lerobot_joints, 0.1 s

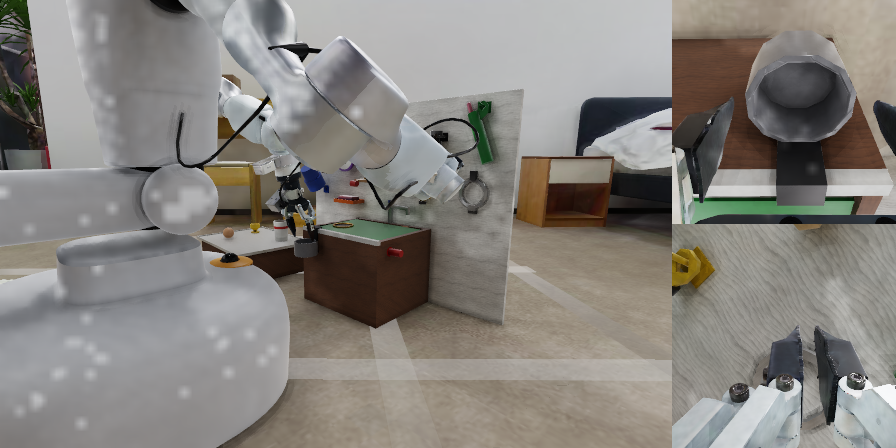R joints -52 42 4 93 -5 11 3, 614 -221 403, 90 44 -4, 31 -56 76, 7. L joints -13 -53 80 -114 40 4 70, 364 86 217, 25 2 -97, -7 100 0, 79. Camera -212 -768 448, 62 76 -18, 77 -63 0
{"right_j1.pos": -52.0, "right_j2.pos": 41.9, "right_j3.pos": 3.6, "right_j4.pos": 93.1, "right_j5.pos": -4.6, "right_j6.pos": 11.1, "right_j7.pos": 2.8, "right_grip.pos": 7, "left_j1.pos": -13.4, "left_j2.pos": -53.2, "left_j3.pos": 79.6, "left_j4.pos": -114.1, "left_j5.pos": 40.4, "left_j6.pos": 4.3, "left_j7.pos": 69.6, "left_grip.pos": 82}

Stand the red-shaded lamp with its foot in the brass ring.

{"right_j1.pos": -51.9, "right_j2.pos": 43.7, "right_j3.pos": 3.1, "right_j4.pos": 96.1, "right_j5.pos": -0.3, "right_j6.pos": 6.9, "right_j7.pos": 0.2, "right_grip.pos": 19, "left_j1.pos": -15.8, "left_j2.pos": -49.9, "left_j3.pos": 78.9, "left_j4.pos": -118.6, "left_j5.pos": 39.6, "left_j6.pos": 4.1, "left_j7.pos": 71.6, "left_grip.pos": 82}
